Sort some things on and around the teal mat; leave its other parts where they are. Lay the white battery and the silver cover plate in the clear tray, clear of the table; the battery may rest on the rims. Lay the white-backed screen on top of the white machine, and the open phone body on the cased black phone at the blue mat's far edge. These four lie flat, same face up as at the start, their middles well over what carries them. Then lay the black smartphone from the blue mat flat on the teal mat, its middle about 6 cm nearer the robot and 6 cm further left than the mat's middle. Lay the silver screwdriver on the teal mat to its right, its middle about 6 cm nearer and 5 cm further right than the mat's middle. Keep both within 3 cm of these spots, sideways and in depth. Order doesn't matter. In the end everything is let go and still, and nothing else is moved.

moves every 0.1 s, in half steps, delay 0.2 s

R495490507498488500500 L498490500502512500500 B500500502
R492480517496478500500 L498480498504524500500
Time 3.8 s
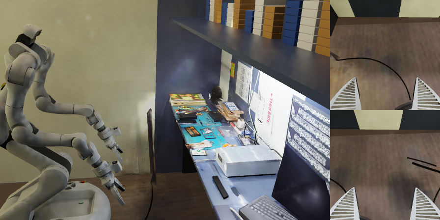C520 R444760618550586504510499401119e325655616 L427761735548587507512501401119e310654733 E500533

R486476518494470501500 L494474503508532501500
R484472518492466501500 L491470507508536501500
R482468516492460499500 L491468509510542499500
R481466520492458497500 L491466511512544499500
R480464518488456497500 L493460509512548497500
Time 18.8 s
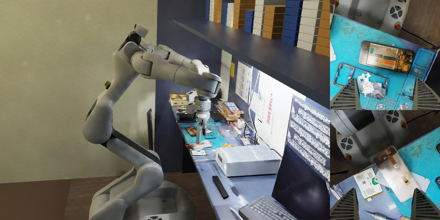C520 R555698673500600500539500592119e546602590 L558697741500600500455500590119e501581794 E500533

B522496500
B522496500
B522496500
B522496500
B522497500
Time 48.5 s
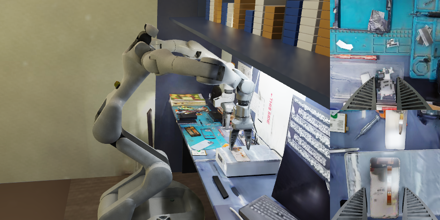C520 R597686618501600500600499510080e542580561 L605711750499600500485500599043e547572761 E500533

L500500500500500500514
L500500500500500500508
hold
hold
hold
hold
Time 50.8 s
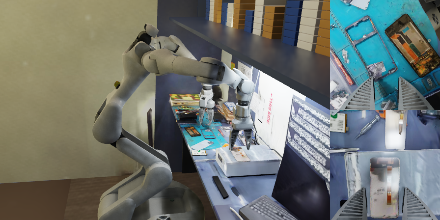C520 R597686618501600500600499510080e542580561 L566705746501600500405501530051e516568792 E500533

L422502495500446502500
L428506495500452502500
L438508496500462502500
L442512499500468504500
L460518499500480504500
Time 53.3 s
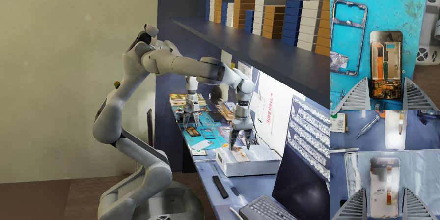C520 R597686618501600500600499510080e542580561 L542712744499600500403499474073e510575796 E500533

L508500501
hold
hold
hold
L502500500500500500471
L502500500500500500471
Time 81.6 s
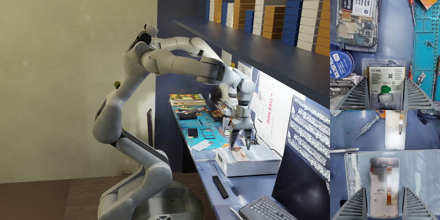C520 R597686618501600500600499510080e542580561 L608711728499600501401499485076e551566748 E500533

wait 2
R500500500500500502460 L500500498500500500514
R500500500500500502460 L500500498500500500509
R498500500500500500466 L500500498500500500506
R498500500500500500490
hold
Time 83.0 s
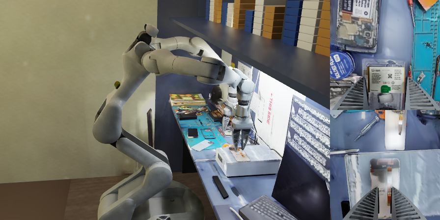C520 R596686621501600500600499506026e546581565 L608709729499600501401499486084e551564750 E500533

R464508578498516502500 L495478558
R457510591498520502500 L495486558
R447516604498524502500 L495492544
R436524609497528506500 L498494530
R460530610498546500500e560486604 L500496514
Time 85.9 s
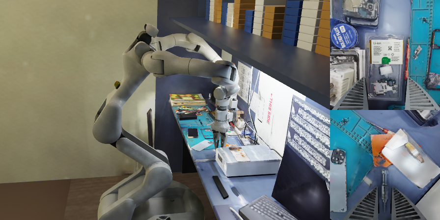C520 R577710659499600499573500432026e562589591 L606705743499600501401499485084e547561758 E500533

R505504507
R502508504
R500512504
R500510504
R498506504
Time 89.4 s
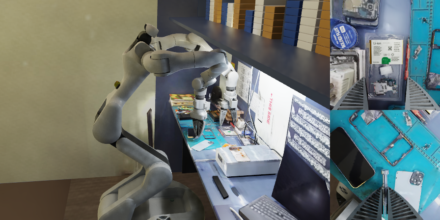C520 R552707702500600500578500437008e566582630 L606705743499600501401499486084e547561758 E500533

R500504500e498482514
R505494505
R503496504
R502496502
hold
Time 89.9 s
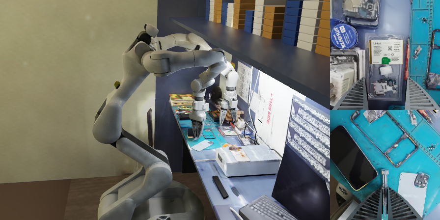C520 R552708702500600500578500437008e565582632 L606705743499600501401499486084e547561758 E500533

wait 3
R500502502
R500504502
R500506500
R500508500e499488510
R498510500e499488512
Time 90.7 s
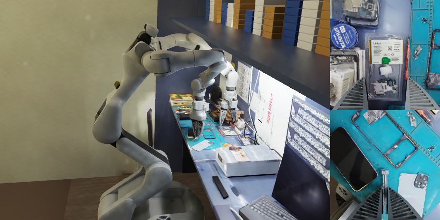C520 R552709702500600500578500437008e565581633 L606705743499600501401499486084e547561758 E500533

R504504502
R502504500
R502506498
R502508498
R500508498
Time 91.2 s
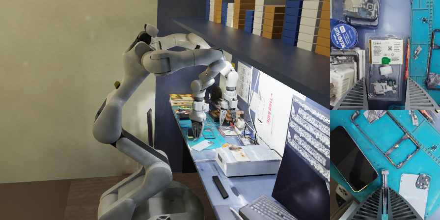C520 R552710703500600500578500437008e565580634 L606705743499600501401499486084e547561758 E500533

R498510498
R498510498
R500508500
R500504500
R498504498
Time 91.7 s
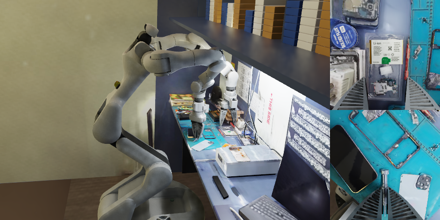C520 R552711703500600500578500437008e565581634 L606705743499600501401499486084e547561758 E500533

R498504498
R500504498
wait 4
R500500500500498500515
R498500500500498500515
R498500498500500500513
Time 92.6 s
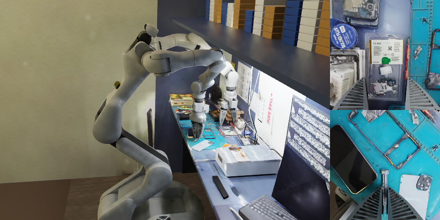C520 R552711703500600500578500437014e565581634 L606705743499600501401499486084e547561758 E500533

hold
hold
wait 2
R502486500
R502472500
R502458502493500505500
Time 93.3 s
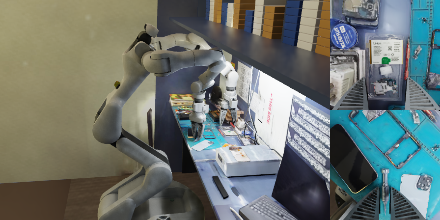C520 R551711702500600500578500437021e565581635 L606705743499600501401499486084e547561758 E500533

R502452504487498510500
R503466504487498508500
R502480504489498507500
R499490506495498505500
R495496505
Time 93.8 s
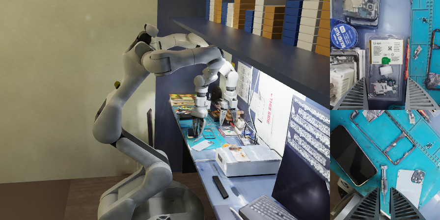C520 R552703701494599491578499437021e564579639 L606705743499600501401499486084e547561758 E500533

R493498505
R493498505
R493498505
R495498505
R498498504
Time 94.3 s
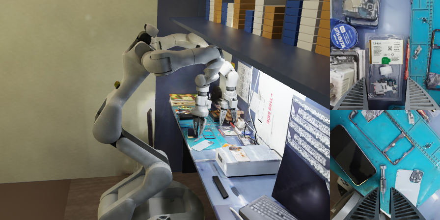C520 R552703702493599490578499437021e563579640 L606705743499600501401499486084e547561758 E500533

hold
hold
hold
hold
hold
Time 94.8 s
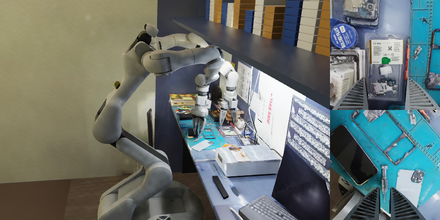C520 R552703702492599490578500438021e563579640 L606705743499600501401499486084e547561758 E500533

hold
hold
hold
hold
hold
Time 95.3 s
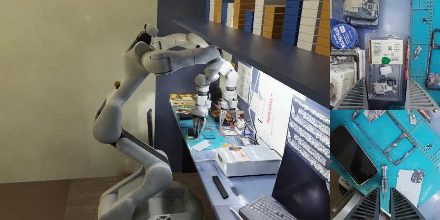C520 R552702702492599490578500438021e563579640 L606705743499600501401499486084e547561758 E500533

hold
hold
hold
hold
hold
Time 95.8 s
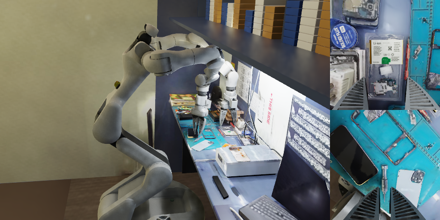C520 R552702702492599490578500438021e563579640 L606705743499600501401499486084e547561758 E500533

done
